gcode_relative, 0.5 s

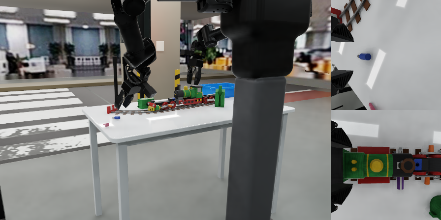R 566 -59 147, -2 20 -98, 100 8 0, 61. L 438 452 75, 51 24 -83, -45 89 -2, 47. Camera -729 828 344, 86 -46 -23, -47 -88 0

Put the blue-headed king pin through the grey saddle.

T1 G91 G1 X0.0 Y0.0 Z0.0 A0.0 B0.0 C0.0 S61.5
T2 G91 G1 X12.0 Y6.9 Z-24.5 A0.2 B-0.2 C-1.1 S33.0
